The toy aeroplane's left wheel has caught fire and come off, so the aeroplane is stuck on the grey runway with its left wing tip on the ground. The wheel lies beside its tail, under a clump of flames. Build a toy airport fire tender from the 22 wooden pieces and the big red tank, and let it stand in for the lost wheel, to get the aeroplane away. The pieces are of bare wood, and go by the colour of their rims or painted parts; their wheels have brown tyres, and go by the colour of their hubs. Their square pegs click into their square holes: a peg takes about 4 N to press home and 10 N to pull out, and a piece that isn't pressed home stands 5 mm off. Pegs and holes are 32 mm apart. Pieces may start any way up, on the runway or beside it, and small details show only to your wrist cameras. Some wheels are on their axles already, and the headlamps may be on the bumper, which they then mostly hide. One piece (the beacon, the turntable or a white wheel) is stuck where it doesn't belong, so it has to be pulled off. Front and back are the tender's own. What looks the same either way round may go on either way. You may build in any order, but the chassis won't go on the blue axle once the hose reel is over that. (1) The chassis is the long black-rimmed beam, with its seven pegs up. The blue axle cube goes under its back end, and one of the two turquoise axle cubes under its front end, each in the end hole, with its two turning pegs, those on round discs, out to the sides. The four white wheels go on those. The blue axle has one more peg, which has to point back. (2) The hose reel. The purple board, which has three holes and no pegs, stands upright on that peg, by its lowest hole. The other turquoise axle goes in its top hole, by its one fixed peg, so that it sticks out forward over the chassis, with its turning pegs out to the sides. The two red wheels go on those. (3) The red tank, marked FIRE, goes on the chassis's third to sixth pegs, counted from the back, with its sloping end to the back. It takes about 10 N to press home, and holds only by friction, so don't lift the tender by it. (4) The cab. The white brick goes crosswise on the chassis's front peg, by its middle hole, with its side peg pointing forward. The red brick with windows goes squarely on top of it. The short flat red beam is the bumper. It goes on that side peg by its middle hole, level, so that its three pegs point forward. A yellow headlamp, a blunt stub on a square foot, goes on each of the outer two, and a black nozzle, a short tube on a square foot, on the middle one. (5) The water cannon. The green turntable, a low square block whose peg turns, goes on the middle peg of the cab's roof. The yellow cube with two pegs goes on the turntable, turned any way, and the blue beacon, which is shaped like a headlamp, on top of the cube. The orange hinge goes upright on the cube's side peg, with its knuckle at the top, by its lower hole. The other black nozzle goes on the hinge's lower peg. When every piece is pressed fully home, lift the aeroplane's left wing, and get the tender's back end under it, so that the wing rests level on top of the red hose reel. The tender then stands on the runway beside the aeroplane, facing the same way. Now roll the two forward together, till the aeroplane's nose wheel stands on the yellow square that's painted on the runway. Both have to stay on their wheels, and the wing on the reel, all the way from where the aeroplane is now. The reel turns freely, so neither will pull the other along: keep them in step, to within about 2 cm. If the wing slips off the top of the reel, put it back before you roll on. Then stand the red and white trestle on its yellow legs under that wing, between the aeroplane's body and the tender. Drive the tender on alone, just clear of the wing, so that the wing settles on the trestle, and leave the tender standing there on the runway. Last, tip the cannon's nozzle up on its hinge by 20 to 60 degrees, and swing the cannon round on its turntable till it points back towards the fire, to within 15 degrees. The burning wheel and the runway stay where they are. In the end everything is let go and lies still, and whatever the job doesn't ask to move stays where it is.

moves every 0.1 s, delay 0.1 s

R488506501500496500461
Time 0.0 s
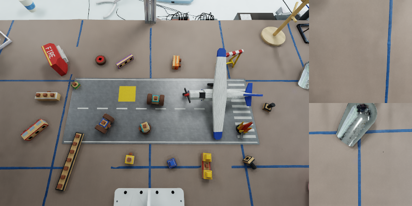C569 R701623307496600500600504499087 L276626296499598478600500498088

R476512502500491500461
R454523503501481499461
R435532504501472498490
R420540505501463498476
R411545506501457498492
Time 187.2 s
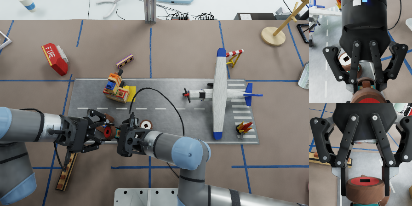C569 R465649279426562527518479596032 L463643277564577506480524405052

L506506500
L505505500
R499498498 L504503499
R498497498 L503502499
R498497498 L503502499
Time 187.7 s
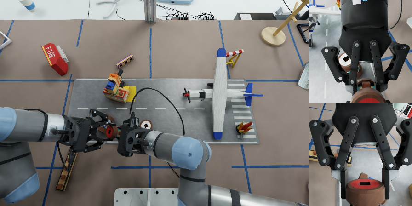C569 R466650279427562528518479596032 L464644278564577506480524405052

R497496498 L502501499
R497496498 L502501499
R497496498 L502501499
R497496498 L502501499
R497496498 L502501499
R497496498 L502501499
R497496498 L502501499
R497496498 L502501499
R497496498 L502501499
R497496498 L502501499
R497496498 L502501499
R497496498 L500499498
R497496498 L499498498
R497496498 L498496498
R497496498 L497495498
R498497498 L497496498
R499498499 L498497499
L499498499
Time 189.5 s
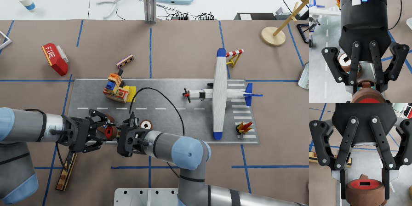C569 R465649279426562527518479596032 L463643277564577506480525405052

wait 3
L499499499
hold
L498498499
L498498499
R501502499 L498499500
R501502499 L499499500
R502503499
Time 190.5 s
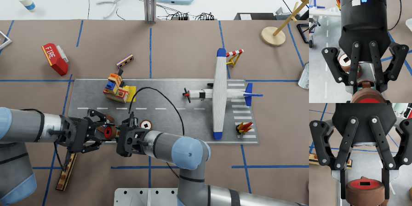C569 R464648279426561527518479596032 L463642277564577506480524405052

R502503500
R502503500
R502503500
R502503500
R502503500
R502503500
R502503500
R502503500
R502503500
R502503500
R501502500500500500516
R500500499500500500516
R511492496500500500516
R521483492500500500516
R533474488500500500511
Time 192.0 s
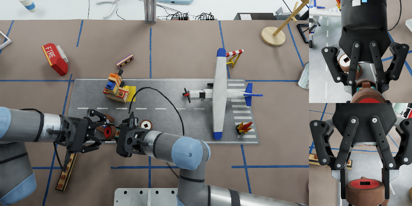C569 R465647279426561527518479596048 L463642277564577506480524405052

R541469485
R545468494489505500500
R547468504480510499500
R547470521463521498500
R547471535449531496500
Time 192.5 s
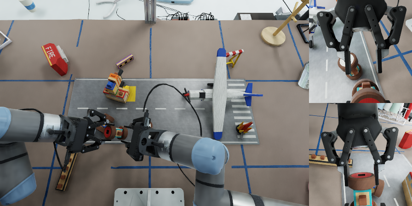C569 R477637277427564524523489597048 L463642277564577506480524405052

R544475543440540494500
R541477548435546492500
R536479550434551489500 L507492507509506500490
R532481551435554486500 L513482515518512500490
R529484552438558482500 L524474526535522501490
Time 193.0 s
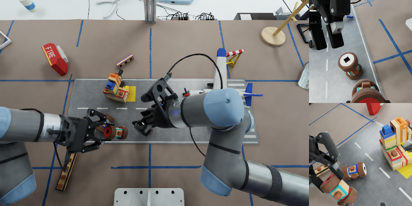C569 R489631290440579507562541567048 L463642278564577507478528406052

R527487553440560479500 L533468535549530503490
R524490554443562476500 L538470541560536506490
R523492554446564473500 L541474543567539510490
R521497554451564470500 L542480544570539515490
R520501553455563468500 L542485544572538518490
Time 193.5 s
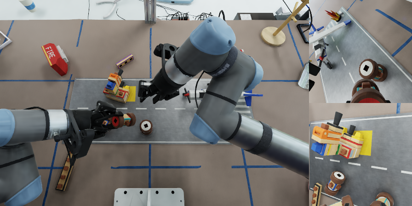C569 R497628306459590487591540488048 L473634290566570527449568447052

R516506546463554471500 L542492543572536523490
R514510539471546474500 L541496543572534527490
R509509526481531482500 L541502543572532531490
R506506517488520488500 L542506543572529534490
R504504509494511494500 L542515543569526537490
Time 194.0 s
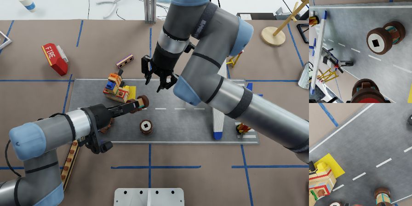C569 R501631318474593473579504438048 L485633303564556552426562525052

R502502505497505497500 L542521542566523538490
R502501502499502499500 L536524535553517533490
L529524528541512527490
L520518518526507518490
L513512511516504510490
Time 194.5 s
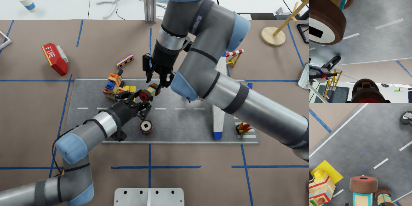C569 R501631319475593472576501435048 L496639314559542569422508562052

L508506505508502505490
L505502502504501502490
L503500500
L502500500
hold
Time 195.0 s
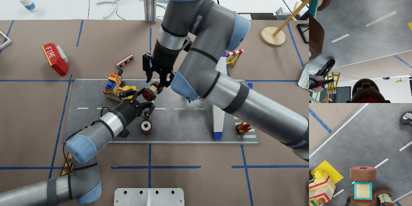C569 R501631319475593472576501435048 L497641316559540571423500564052

hold
L502499499
L502499499
L502499499
L501499499
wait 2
R499510501498499497500
R498521502497498494500
R497531501496497493500
R494537498497497493500
R494536495497497495500
R493532493498498497500
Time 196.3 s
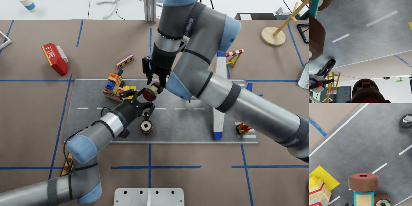C569 R501639320481593469577494436048 L498641316559539571423500564052

R494523493
R495515494
R496508496
R497504497
R497502498500500500460
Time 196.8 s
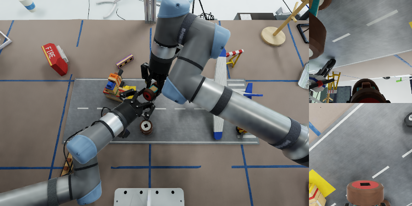C569 R500644319482593468577493437048 L498641316559539571423500564052

R498501499500500500460
R498500499500500500460
hold
R499499500500500500467
R499499500500500500468
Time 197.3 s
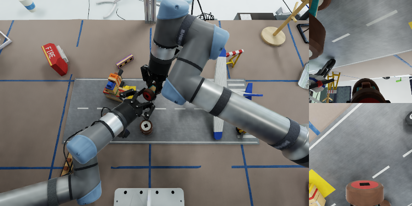C569 R500645318482593468577493437032 L498641316559539571423500564052

R499499500500500500468
hold
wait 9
L501500500500500500517
L501500500500500500517
L501500500500500500517
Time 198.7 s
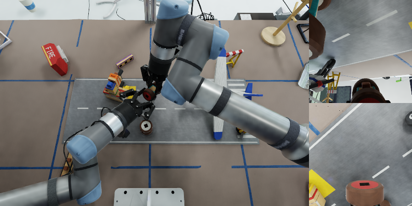C569 R500645318483593468577492437032 L498641316559539571423500564052

L501500500500500500517
L500500500500500500513
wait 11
R507491508
R514483517
R531468530502500500490
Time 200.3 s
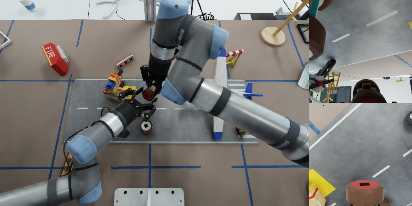C569 R500644319483593467577492437032 L498641316559539571423500564069

R546456542
R562449546503500499490 L492494490
R574446547504500498490 L483488479
R586449542504500497490 L475483471
R593452537505500497490 L469479466
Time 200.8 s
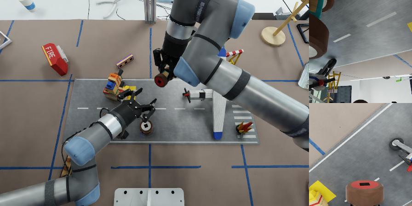C569 R517630331484594470577494437032 L496639313559539571423501564069

R600459528505500497490 L470475482495498498500
R605465520506500497490 L472472499491496497500
R609474510506500497490 L472467530479489492500
R611481501506500497490 L470462556468483488500
R611491490506500497490 L468464574456473483500
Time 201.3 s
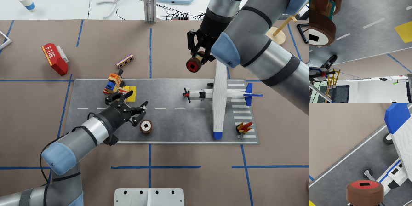C569 R547620338487596475577495437032 L487631312557544569420511560069

R611499481506500497490 L466468585446464480500
R606511470505500497490 L466476586441455479464
R602519461505501497490 L467483584439449479464
R588527455504500498490 L468491578440443481464
R576531452504500498490 L470497573442438483490
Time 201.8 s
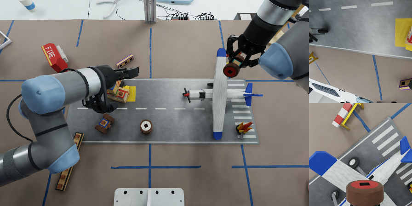C569 R579622330489598481577496437032 L478624337544571555413549506054

R557528457503500498490 L471504567446434487480
R542525463 L473508563449431490495
R526518474 L474513558453427495500
R515511484 L475517554456425498500
R507506492 L476523548460423503500
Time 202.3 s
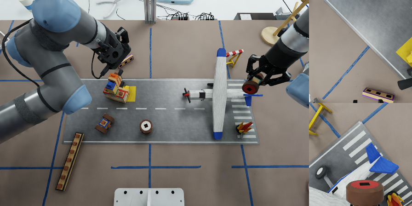C569 R594630319491598483577496436032 L470628356521593532444538427033

R503503496 L477527544464422507500
R501501499 L477535537468420512500
L477541531472420516500
L477550519477424520500
L477557508481429522500
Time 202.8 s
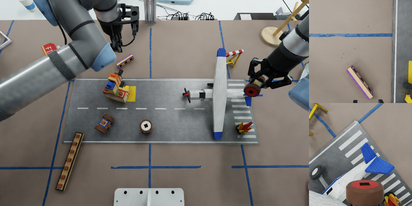C569 R595630318491598483577496436032 L464639368496600503517503402033

L480553499486444520500
L484547492490458516500
L490533490494473511500
L495521492497484507500
L498511495498492504500
